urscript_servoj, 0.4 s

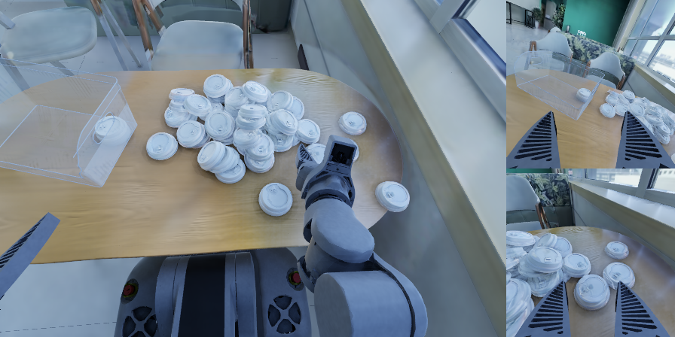R joints -83 11 -1 -135 2 -65 -23, 553 -285 60, 77 -27 -58, -33 -94 0, 88. L joints 141 -16 -8 -168 -17 32 -11, 358 250 186, 93 -2 -35, 10 -94 32, 119. Camera 254 -87 545, 48 -5 -88, -6 -100 3
servoj([-1.4517, 0.1960, -0.0109, -2.3627, 0.0393, -1.1428, -0.4005]) # right
rq_move(68) # right
servoj([2.4584, -0.2867, -0.1446, -2.9406, -0.2963, 0.5545, -0.1908]) # left
rq_move(2) # left

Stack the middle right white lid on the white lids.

servoj([-1.4481, 0.1935, -0.0065, -2.3640, 0.0469, -1.1405, -0.4036]) # right
rq_move(66) # right
